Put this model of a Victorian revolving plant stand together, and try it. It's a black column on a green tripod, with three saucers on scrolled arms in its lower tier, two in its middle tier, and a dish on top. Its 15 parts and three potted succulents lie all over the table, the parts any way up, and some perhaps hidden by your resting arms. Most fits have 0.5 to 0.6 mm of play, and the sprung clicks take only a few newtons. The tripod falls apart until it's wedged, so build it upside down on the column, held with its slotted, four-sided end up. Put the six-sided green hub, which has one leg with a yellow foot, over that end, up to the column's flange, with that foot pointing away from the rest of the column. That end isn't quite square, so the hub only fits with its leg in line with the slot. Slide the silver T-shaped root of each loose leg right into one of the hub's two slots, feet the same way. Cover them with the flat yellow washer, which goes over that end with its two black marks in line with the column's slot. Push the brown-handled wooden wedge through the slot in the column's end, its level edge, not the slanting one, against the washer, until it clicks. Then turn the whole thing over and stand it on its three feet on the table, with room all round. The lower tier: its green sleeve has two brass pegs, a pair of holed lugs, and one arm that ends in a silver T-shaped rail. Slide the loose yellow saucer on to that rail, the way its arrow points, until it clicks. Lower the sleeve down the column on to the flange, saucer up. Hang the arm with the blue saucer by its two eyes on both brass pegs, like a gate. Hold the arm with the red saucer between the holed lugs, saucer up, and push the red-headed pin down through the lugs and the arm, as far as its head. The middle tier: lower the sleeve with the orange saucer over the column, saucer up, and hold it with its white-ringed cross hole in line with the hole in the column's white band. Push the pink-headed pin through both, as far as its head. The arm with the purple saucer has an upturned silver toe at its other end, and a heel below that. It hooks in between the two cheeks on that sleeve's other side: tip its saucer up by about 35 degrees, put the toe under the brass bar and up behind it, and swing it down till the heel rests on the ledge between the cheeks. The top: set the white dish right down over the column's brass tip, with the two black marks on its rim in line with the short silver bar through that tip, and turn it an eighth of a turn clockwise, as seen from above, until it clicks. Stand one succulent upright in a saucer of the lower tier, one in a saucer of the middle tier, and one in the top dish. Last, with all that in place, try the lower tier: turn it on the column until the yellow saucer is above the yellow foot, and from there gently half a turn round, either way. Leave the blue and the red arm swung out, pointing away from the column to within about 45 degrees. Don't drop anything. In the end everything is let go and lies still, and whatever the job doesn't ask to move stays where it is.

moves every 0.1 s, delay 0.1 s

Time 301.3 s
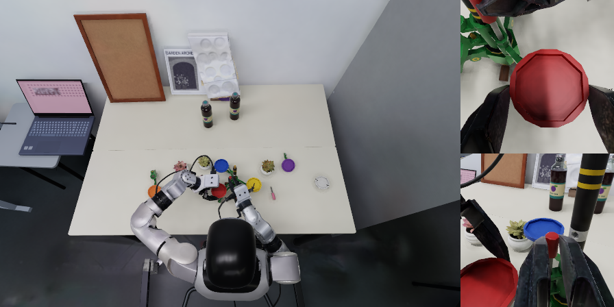C563 R503724332454508588588499547010e554732257 L493733321569572498496500400061e435692284

R501510500
R501509500
R501509500
R501510500
